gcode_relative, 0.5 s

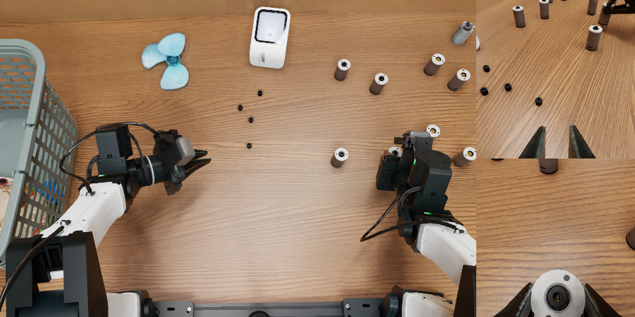R 326 -286 63, 77 -6 -63, -9 -100 -2, 30. L 311 123 125, 33 -87 -37, -93 -37 2, 13. Camera 33 29 902, 33 3 -94, -1 -100 -4

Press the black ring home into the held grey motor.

T1 G91 G1 X-0.3 Y-0.3 Z-0.1 A0.3 B0.1 C-0.1 S18.3
T2 G91 G1 X0.0 Y0.0 Z0.0 A0.0 B0.0 C0.0 S13.0
